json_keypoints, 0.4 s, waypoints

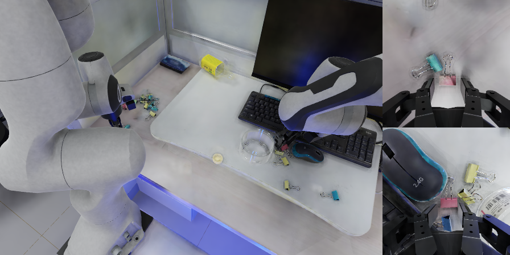R 464 -40 79, -1 13 -99, -81 57 8, 35. L 263 515 22, 0 0 -100, -55 -83 0, 41. Camera -112 -7 735, 56 31 -76, 48 -87 0
{"right": {"points": [465.1, -55.1, 197.7, 486.7, -55.6, 76.5, 441.8, -24.0, 80.9]}, "left": {"points": [263.0, 514.7, 141.9, 246.6, 489.3, 21.9, 280.2, 539.9, 21.9]}}

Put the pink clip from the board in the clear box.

{"right": {"points": [462.2, -59.0, 199.4, 482.1, -59.8, 78.0, 437.9, -28.3, 82.7]}}
